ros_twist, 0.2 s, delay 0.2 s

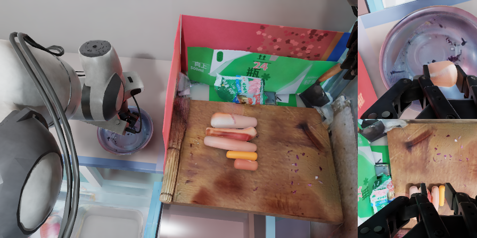R 603 -321 388, 0 0 -100, -100 -5 0, 30. L 530 253 100, 0 1 -100, 20 98 1, 38. Camera 112 0 882, 51 8 -85, 16 -99 0

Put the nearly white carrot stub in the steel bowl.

right_twist: {linear: {x: 0.000, y: 0.000, z: 0.000}, angular: {x: 0.00, y: 0.00, z: 0.00}}
right_gripper: {position: 0.030}
left_twist: {linear: {x: 0.003, y: 0.000, z: -0.002}, angular: {x: 0.00, y: 0.00, z: 0.00}}
left_gripper: {position: 0.000}
